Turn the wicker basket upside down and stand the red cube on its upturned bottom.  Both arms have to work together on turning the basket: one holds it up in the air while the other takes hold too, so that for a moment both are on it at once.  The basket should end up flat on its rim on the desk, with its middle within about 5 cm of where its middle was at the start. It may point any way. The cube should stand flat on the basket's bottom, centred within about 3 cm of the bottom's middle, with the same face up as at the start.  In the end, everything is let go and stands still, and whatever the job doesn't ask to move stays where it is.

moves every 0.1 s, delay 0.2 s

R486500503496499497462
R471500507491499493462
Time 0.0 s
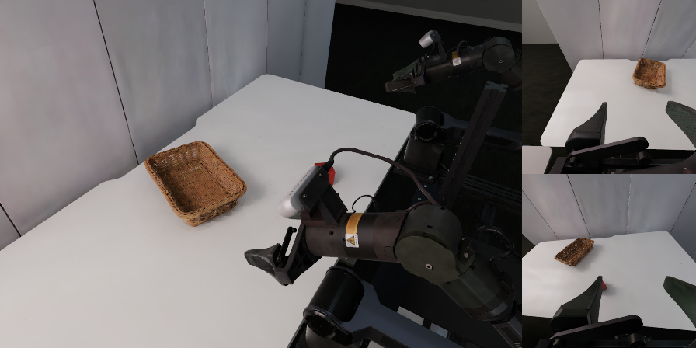C540 R578609464419548535548517586093 L498608337429554546555500584100

R464499509489498492476
R459498508490499493495
R457498507492500493500
R455499506492501493500
R454501503492501494500
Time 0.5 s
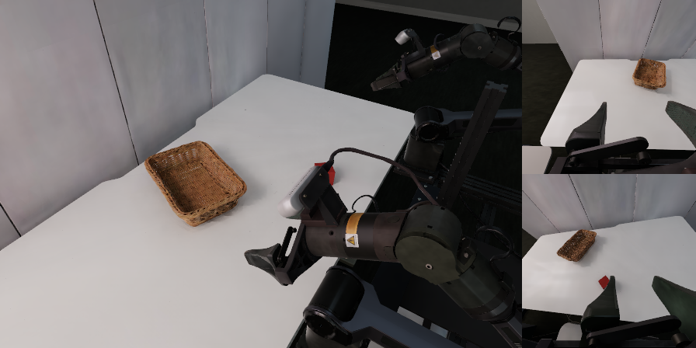C540 R565612466427564525548523584062 L498608337429554546555500584100

R454503500493502494500
R454504499494502494500
R454505499495503495500
R454507497495502495500
R454508495496502496500
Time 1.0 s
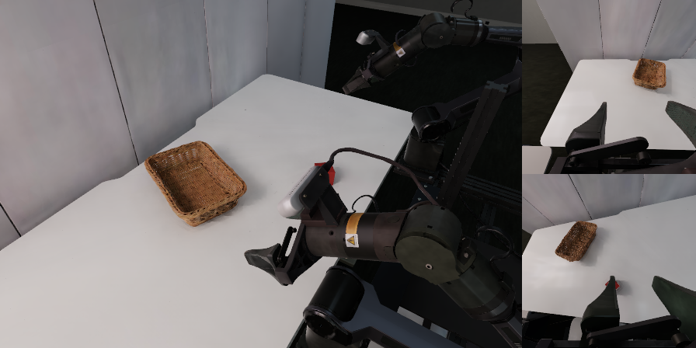C540 R549615465435574519553527581062 L498608337429554546555500584100

R455510494496502496500
R455511493496503497500
R455511492497503497500
R455512491497504497500
R456514491497504497500
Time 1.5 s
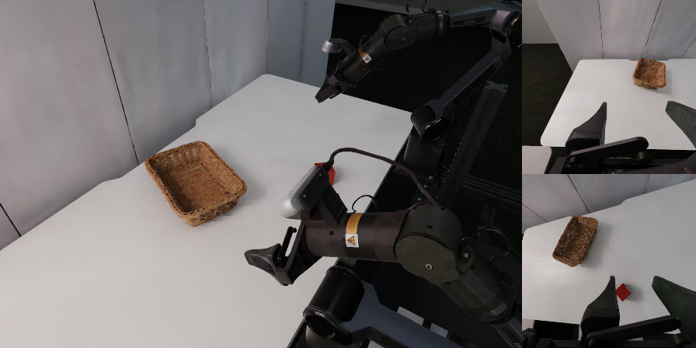C540 R533622462443581515558527577062 L498608337429554546555500584100

R457514491497504498500
R457516490498504499500
R457516489498504499500
R457517489498505499500
R458518489498505500500
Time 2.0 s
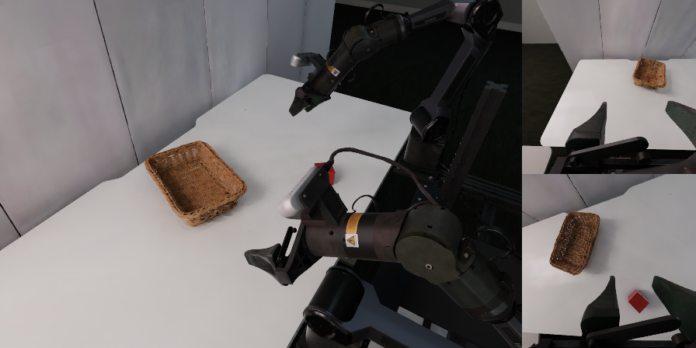C540 R517629458449585515565527571062 L498608337429554546555500584100

R458519489498505500500
R459519490498505500500
R459519490499505501500
R459520489499506501500
R460520489499506502500
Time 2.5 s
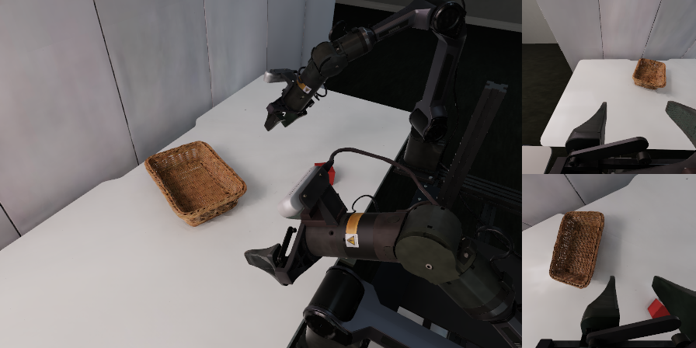C540 R501639453453587516571527565062 L498608337429554546555500584100

R460521489498506502500
R460521489499506503500
R462520490499506503500
R472514493499504503500
R477511494499504503500
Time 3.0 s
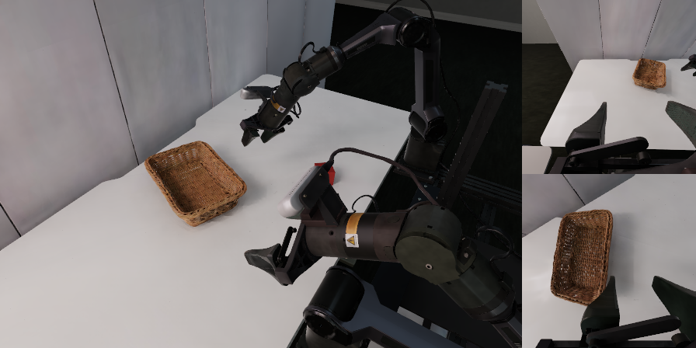C540 R486648449454587518577529557062 L498608337429554546555500584100

R479509495500503503500
R479509495500503503500
R482508496500502503500
R485506497
R487504497501501502500
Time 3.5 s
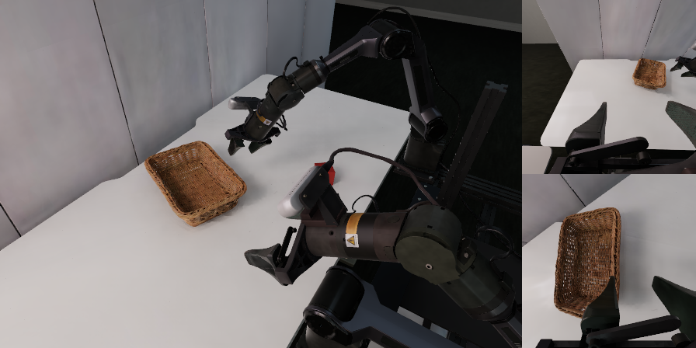C540 R478654447453586520580532551062 L498608337429554546555500584100

R487503497
R488503497501501502500
R490504498
R491504499501502501500
R493502500
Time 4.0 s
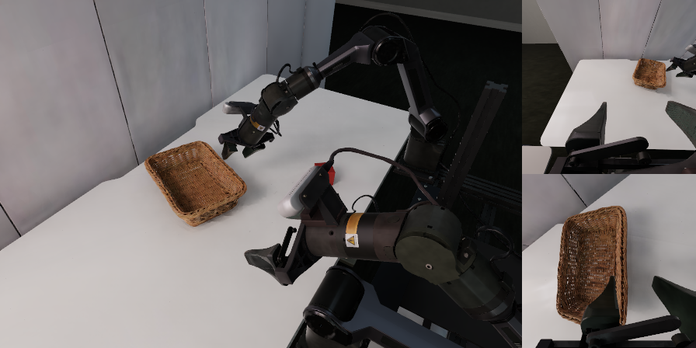C540 R475656446452585520580534550062 L498608337429554546555500584100

R496501500
R498500501
R498500502
R499499502
R499499502
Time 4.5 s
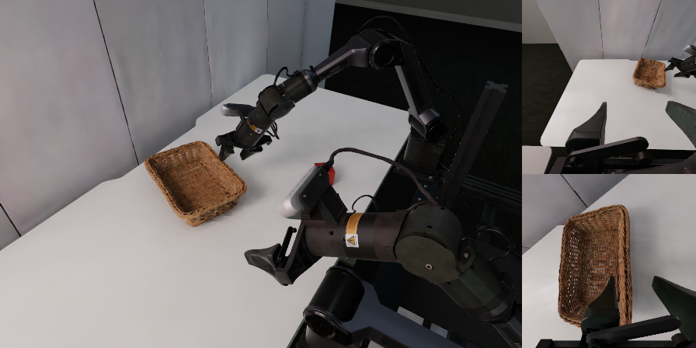C540 R473656445451585521580535548062 L498608337429554546555500584100

hold
hold
hold
hold
hold
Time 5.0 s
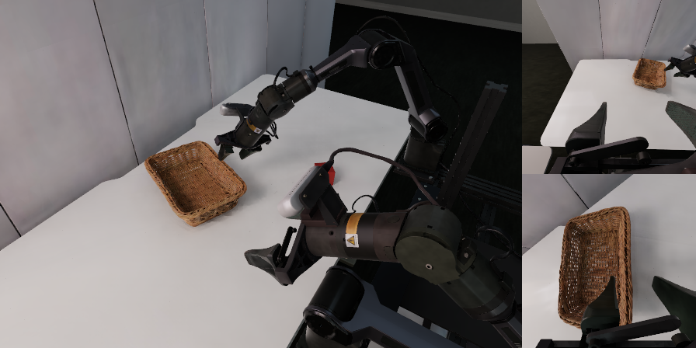C540 R473656446451584522580534549062 L498608337429554546555500584100

R493510502
R486519504
R488518505
R488517506
R487514506
R486513507
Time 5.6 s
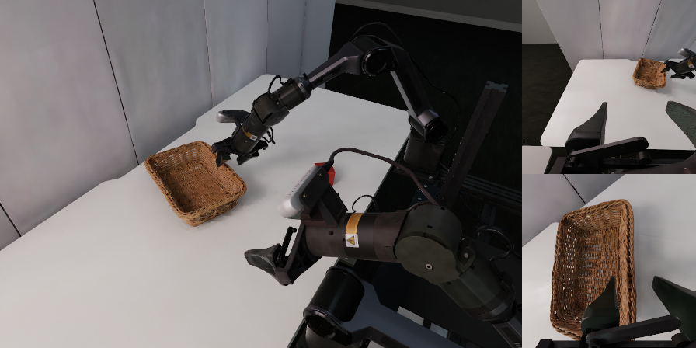C540 R471662446453585522581532550062 L498608337429554546555500584100

R490509505
R491507505
R491506504
R491506504
R492506505
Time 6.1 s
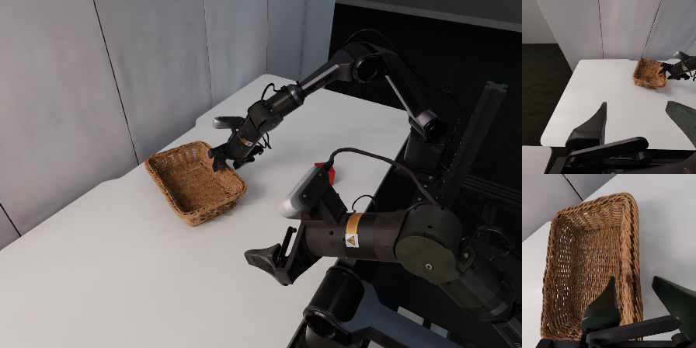C540 R467667447453585522581532549062 L498608337429554546555500584100

R492506505
R492506505
R492505504
R494502503499499502460
R495500503499499502460
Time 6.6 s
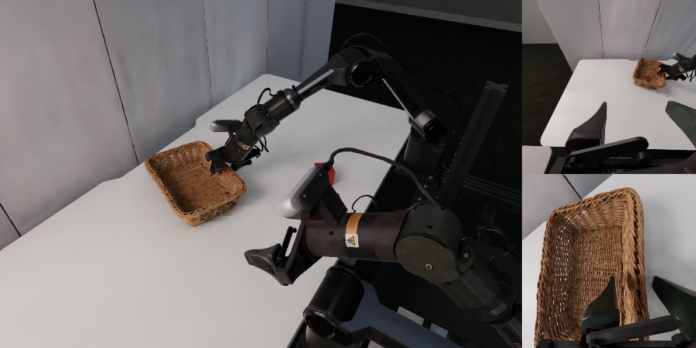C540 R466670448453585522581532549062 L498608337429554546555500584100

R496499503499499502460
R497499503499499501472
R497499503499499501486
R497499503499499501487
R498499502499499501487
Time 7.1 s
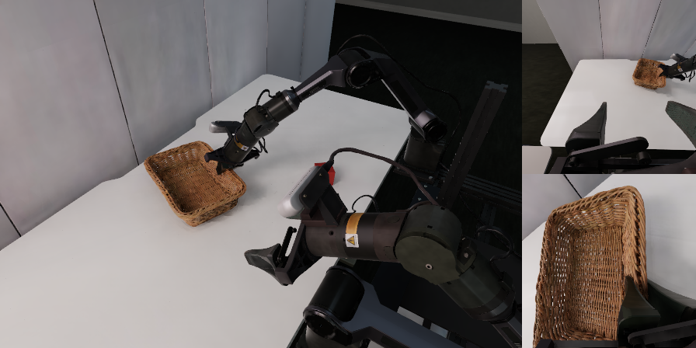C540 R465671448452585521580533550014 L498608337429554546555500584100

R499499501
hold
hold
hold
hold
